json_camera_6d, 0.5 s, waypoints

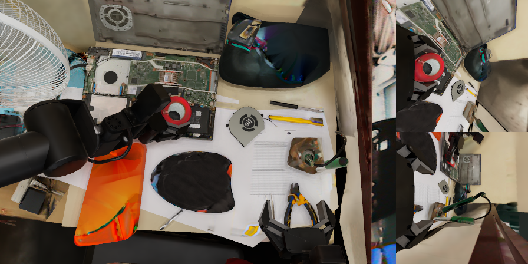R 197 133 752, -4 -86 51, 100 1 9, 107. L -50 -48 846, 62 -26 74, 55 82 -16, 76. Camera 849, 9 -26 -96
{"right": {"position": [0.197, 0.133, 0.752], "rotation": [0.085, -0.508, -0.857, 0.996, 0.013, 0.091], "gripper": 0.107}, "left": {"position": [-0.050, -0.048, 0.846], "rotation": [0.566, -0.508, -0.649, 0.548, 0.820, -0.164], "gripper": 0.076}}

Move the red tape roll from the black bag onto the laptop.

{"right": {"position": [0.197, 0.133, 0.752], "rotation": [0.085, -0.508, -0.857, 0.996, 0.013, 0.091], "gripper": 0.107}, "left": {"position": [-0.052, -0.044, 0.859], "rotation": [0.568, -0.510, -0.646, 0.549, 0.820, -0.164], "gripper": 0.060}}
